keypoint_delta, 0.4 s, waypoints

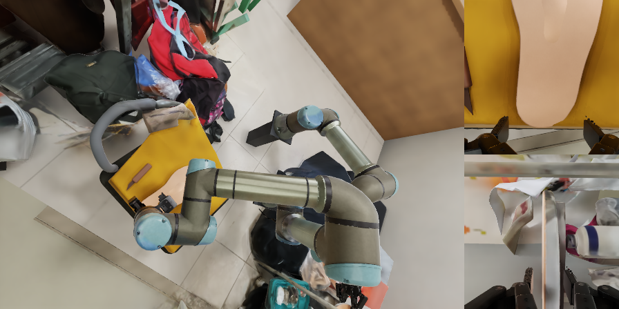R 880 650 -548, -46 -1 -89, 0 100 -1, 39. L 45 794 -99, 0 100 1, 65 1 -76, 88. Camera 1244, 43 89 15, 90 -44 0

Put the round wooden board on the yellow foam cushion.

R500500500500540500500461500 L500540500499501499499501499
